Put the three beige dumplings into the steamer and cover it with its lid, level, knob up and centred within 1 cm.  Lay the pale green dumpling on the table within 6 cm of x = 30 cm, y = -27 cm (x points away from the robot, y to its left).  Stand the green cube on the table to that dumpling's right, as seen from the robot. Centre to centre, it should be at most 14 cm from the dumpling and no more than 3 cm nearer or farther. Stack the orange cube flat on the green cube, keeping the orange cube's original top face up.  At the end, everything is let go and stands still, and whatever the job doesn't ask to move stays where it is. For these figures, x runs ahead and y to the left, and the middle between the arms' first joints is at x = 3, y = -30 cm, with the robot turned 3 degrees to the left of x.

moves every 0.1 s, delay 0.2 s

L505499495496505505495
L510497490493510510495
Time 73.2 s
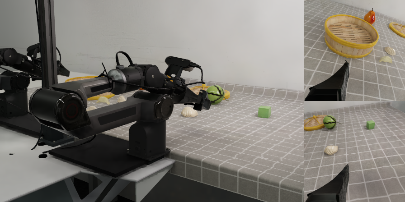C513 R536560513559544568573507432100 L416556605558540571582478446100

L514496486490515515493
L516495485490517516495
L514497488492514514500
L511499491494511511500
L511500492495511512494
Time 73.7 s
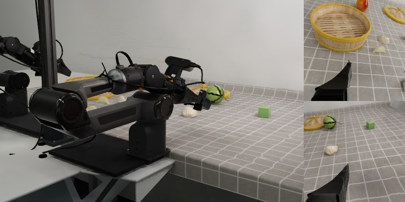C513 R536560513559544568573507432100 L420554601560555557576483437091

L513500490494513513494
L517500488493516515493
L518501487493517517495
L520502486494518518493
L520504486494518518495
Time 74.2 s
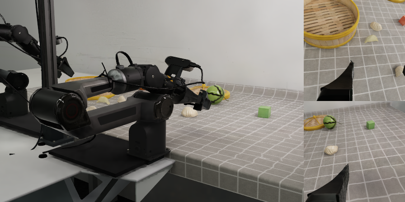C513 R536560513559544568573507432100 L426554597558570541566488426083

L520506485495518517494
L521507484495518517495
L522509482495519518493
L522510482496519518495
L521512480497519518494
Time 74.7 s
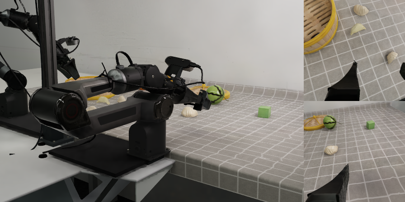C513 R536560513559544568573507432100 L434555591547586521548495412072

L520514479497519518500
L518515479498518517493
L516514481498516515495
L513513483499514513500
L510510486500512510500
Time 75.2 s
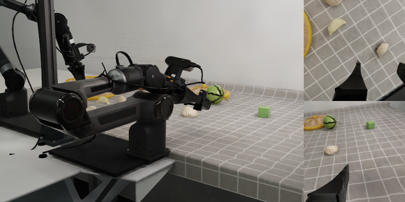C513 R536560513559544568573507432100 L443561583528596506525498403062

L507509488500510508500
L505508491500508507500
L504507492500507506500
L503507492500506506500
L503507492500506506500
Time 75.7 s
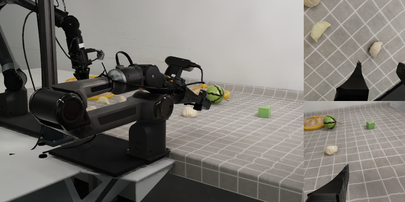C513 R536560513559544568573507432100 L446564578518598502513499401061

L503506493500506506500
L503505494500505505500
L501503496501504503500
L500502498501503502500
L499502499
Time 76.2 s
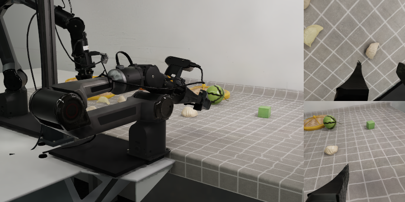C513 R536560513559544568573507432100 L448566576513599500507499400061

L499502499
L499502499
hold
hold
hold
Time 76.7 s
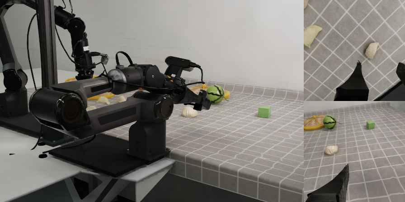C513 R536560513559544568573507432100 L448567575512599501506500400061

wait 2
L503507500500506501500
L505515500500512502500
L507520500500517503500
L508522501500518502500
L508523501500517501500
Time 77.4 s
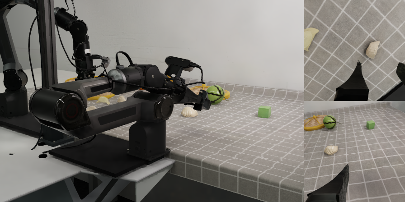C513 R536560513559544568573507432100 L448570575508600500496501400061

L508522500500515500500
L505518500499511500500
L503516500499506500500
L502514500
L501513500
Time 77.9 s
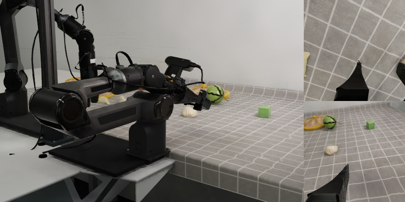C513 R536560513559544568573507432100 L450578575504600500472501404061

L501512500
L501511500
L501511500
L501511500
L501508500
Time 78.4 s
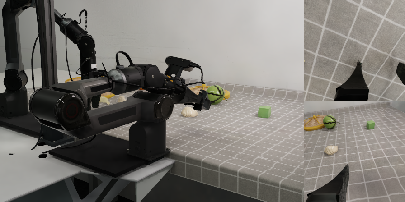C513 R536560513559544568573507432100 L450582575504600500470501405061

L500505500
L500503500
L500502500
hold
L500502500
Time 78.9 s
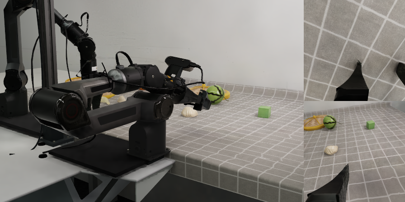C513 R536560513559544568573507432100 L451584575504600500470501405061

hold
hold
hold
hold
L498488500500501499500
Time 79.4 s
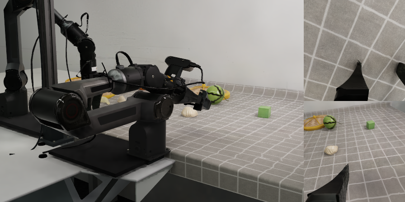C513 R536560513559544568573507432100 L451584575505600499471500404061

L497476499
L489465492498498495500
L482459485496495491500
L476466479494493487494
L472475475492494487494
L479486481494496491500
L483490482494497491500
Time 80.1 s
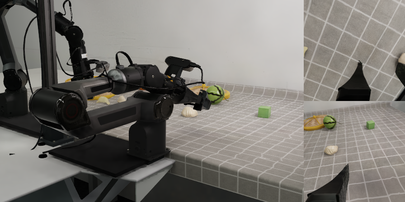C513 R536560513559544568573507432100 L445572571516599496475500403057

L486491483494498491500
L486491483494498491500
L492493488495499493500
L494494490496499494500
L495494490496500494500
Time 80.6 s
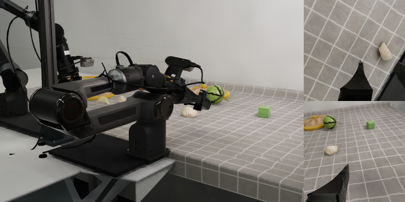C513 R536560513559544568573507432100 L437569565526596488479494402056

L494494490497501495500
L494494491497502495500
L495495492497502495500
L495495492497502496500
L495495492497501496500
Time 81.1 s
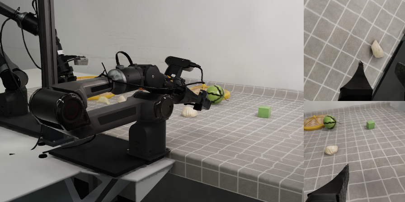C513 R536560513559544568573507432100 L434568561531594484479490403056

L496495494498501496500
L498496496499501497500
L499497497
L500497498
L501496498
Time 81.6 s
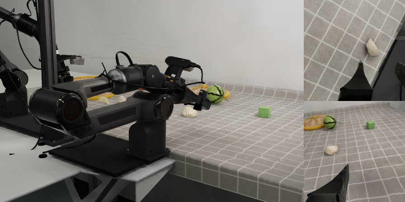C513 R536560513559544568573507432100 L432568560534592481478488403056

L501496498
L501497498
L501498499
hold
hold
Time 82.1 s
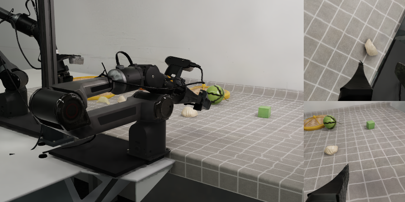C513 R536560513559544568573507432100 L432567559534592481477488403056

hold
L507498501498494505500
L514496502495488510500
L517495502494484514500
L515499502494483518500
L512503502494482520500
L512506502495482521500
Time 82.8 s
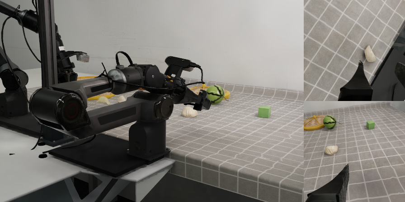C513 R536560513559544568573507432100 L438565559531593480489483402056

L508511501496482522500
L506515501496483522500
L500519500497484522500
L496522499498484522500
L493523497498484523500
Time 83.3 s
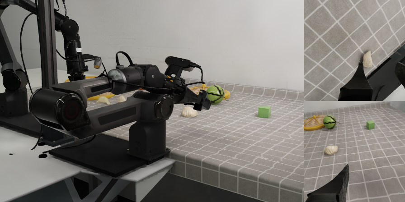C513 R536560513559544568573507432100 L445567558512597478518476405056

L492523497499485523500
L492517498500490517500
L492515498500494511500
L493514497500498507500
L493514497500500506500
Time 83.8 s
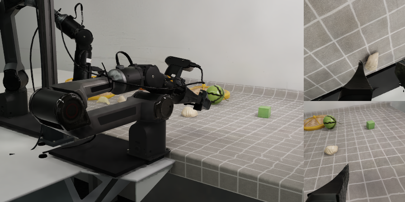C513 R536560513559544568573507432100 L445575558493597477542482411056

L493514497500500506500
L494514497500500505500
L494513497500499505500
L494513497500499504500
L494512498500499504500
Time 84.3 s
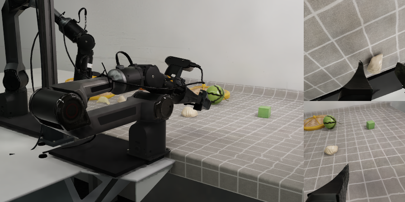C513 R536560513559544568573507432100 L444579557488597477543484411056

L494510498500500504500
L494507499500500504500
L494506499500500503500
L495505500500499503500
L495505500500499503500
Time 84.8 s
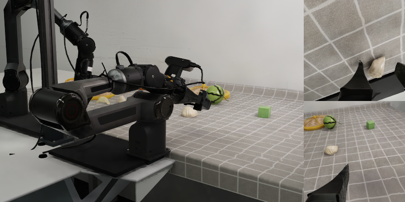C513 R536560513559544568573507432100 L443581556487596477543485411056

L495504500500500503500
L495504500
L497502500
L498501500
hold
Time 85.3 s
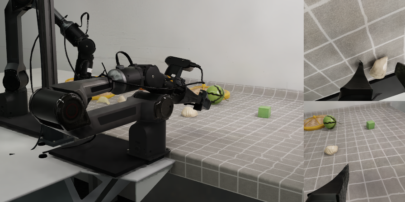C513 R536560513559544568573507432100 L442582556486596477544485411056

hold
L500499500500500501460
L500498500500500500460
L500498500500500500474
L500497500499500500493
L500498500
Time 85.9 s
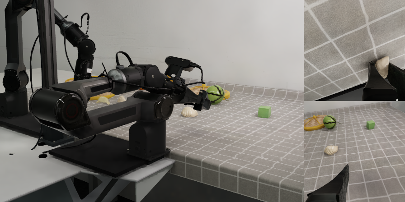C513 R536560513559544568573507432100 L442582556485596477544486411019

L500498500
L500498501
L500498501
L499483501500500499500
L499468501499500498500
L501452507498496490500
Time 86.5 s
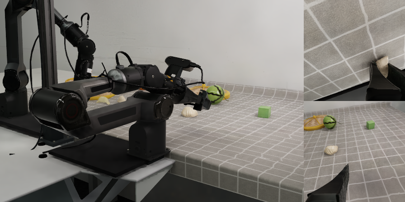C513 R536560513559544568573507432100 L442582556485596477544485412016

L502444514497493484500
L501450527498487484500
L501457534499483487500
L501473525500488493500
L501485513500494496500
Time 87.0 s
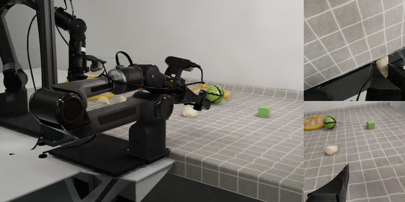C513 R536560513559544568573507432100 L442565561502596473550476417016

L501493503
L501496501
L501496501
L501496501
L501497501
L501498500
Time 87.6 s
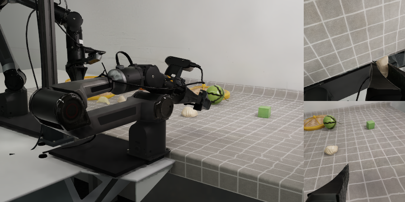C513 R536560513559544568573507432100 L442560566508596473556474421016

hold
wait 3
L501497512500494499495
L501494525500488498495
L501494535500483499495
L501496540501482500506
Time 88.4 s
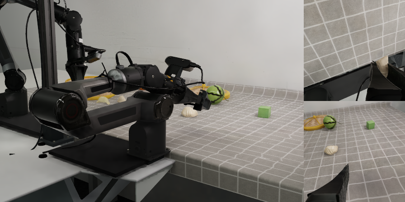C513 R536560513559544568573507432100 L443559568510596474558473424016

L501499541501482501500
L501500542500482501500
L500503543500482502500
L500504543499483503500
L500504542499483502500
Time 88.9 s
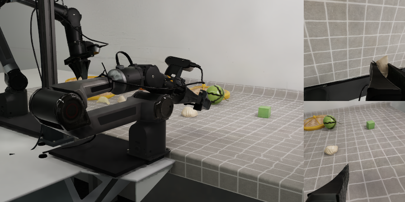C513 R536560513559544568573507432100 L444556585519596479576472441016

L501504542500484501500
L501504542500485501500
L502504543500485501500
L501504543500486501500
L501504544500486500500
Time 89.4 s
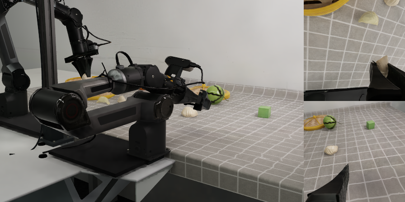C513 R536560513559544568573507432100 L444556602522596483587473460016

L502504544500487500500
L502504545501488500500
L502504545501489500500
L502505545500489500500
L502508545500489501500
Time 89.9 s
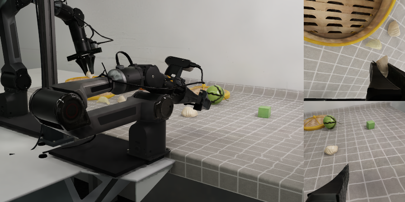C513 R536560513559544568573507432100 L444556620525596488593473475016

L502510543499490501500
L501516541498492502500
L500521537498493502500
L499519525498495502500
L499522516497497503500
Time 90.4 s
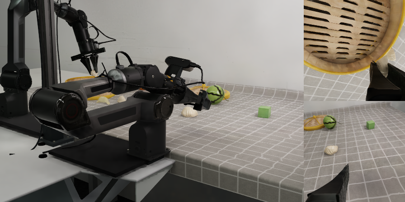C513 R536560513559544568573507432100 L445558638527596492595472486016

L500523512497498503500
L500524511497499503500
L499522510497499503500
L499516509499499503500
L500514507
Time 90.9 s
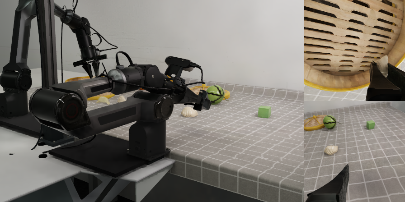C513 R536560513559544568573507432100 L445566643524596488596475491016

L499514505500499502500
L499515505
L498516504499499502500
L498517503
L498517502499500503500
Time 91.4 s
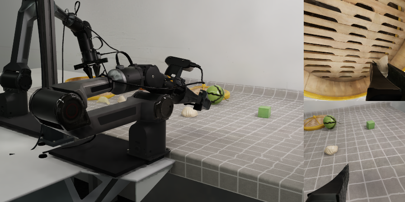C513 R536560513559544568573507432100 L445569644523596487597476491016

L498514502499500503535
L498511501499500502535
L498509502500500502522
L498507502
L498507502
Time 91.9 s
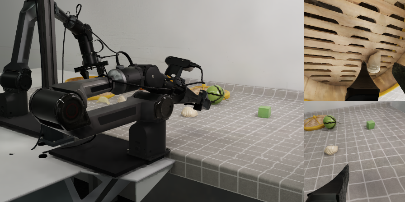C513 R536560513559544568573507432100 L445572645522596485597477492048

L498507502
L498506502
L499505502
L499503501
hold
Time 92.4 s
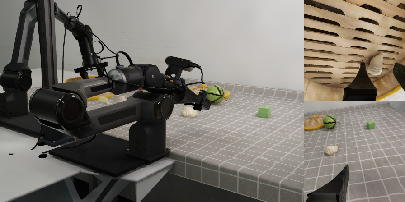C513 R536560513559544568573507432100 L445573645521597485597478492049

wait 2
L499485500503499498500
L497469500505499496500
L505459493508505495500
L513456486509511494500
L521466476508517495507
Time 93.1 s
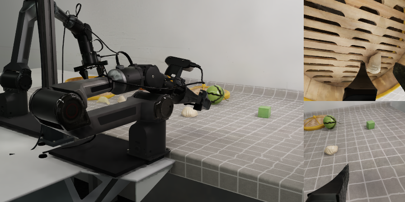C513 R536560513559544568573507432100 L445570646522597489597477491049

L528476468507522497507
L531485465506524498508
L531491464505525499505
L530493465505525499506
L530494466505524499500
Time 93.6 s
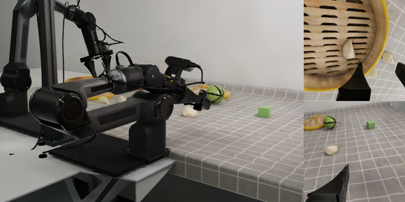C513 R536560513559544568573507432100 L454560637526596493591474467059

L530494467505524499506
L531493468505524499500
L532493469505523498505
L533495469505523498500
L532497468505523499500
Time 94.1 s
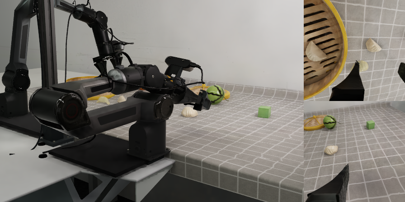C513 R536560513559544568573507432100 L466559623524597491575476438068

L533497469505523499500
L533497469505523498500
L532497468504522498500
L531497467504522498500
L531497468505521497500
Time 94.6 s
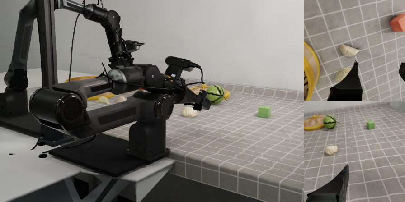C513 R536560513559544568573507432100 L480559611523597490551479417070

L531497468505521497500
L531497468505521497500
L532496468505521496500
L531496467505520496500
L531496467505520496500
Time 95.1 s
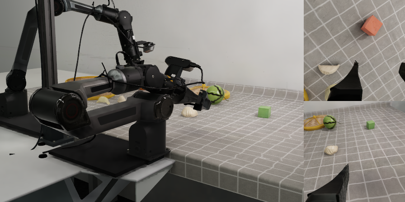C513 R536560513559544568573507432100 L492559598524597490525483405070

L531496467505519495500
L531496467505519495500
L530496467505518494500
L531496467506518494500
L531497467506518495500
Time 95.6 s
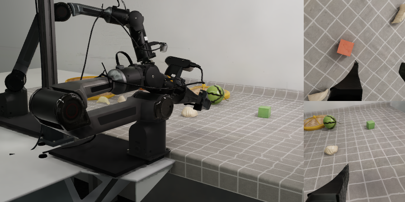C513 R536560513559544568573507432100 L505559586528596489499489401070

L533500468506517495500
L531503469505517495500
L529509470505516496500
L528514472505516496500
L526520475505515496500
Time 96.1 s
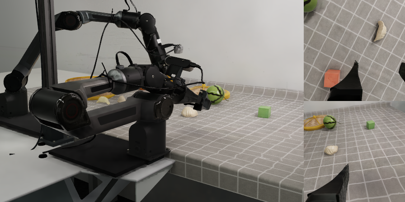C513 R536560513559544568573507432100 L519561574533594490476498403070

L525524479505514496500
L518515486504509497500
L516514490503507497500
L515513492502506497500
L514514492502506497500
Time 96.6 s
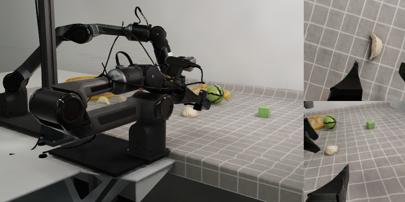C513 R536560513559544568573507432100 L527571567533594489460504409070

L511510493502504498500
L509507493501503498500
L509505493
L508504494
L507504494
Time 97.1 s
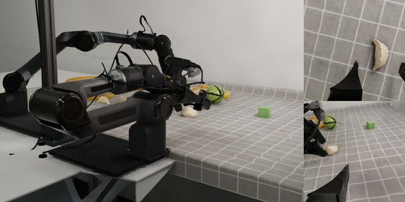C513 R536560513559544568573507432100 L531578565533594490456506411070

L507503494
L507502494
L507501494
L507501495
L506498495
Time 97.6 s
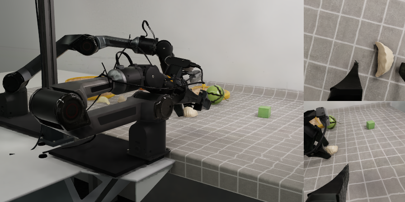C513 R536560513559544568573507432100 L532583565533594490455506411070

L504496495
L503495495
L503495495
L502495495
L502495495
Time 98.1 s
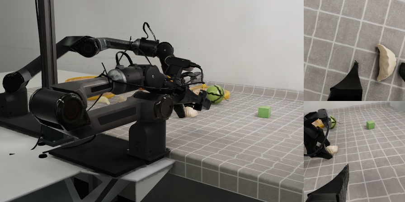C513 R536560513559544568573507432100 L533584565533594490455506411070

L502495496
L502496498
L502496499
L502497500
L501497500
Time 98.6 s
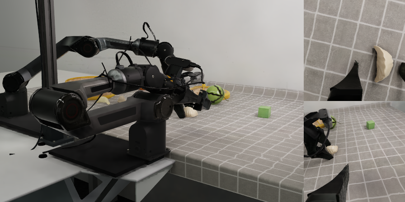C513 R536560513559544568573507432100 L534583564534594490454507411070

hold
hold
hold
L501501497500500500460
L502502494500500500460
L502502495500500500460
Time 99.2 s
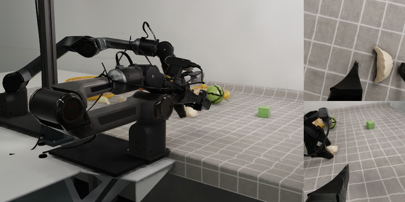C513 R536560513559544568573507432100 L534583564534593490454507411063

L500505497500500501478
L498506500500500502491
L498507501
L498506501
L497507501
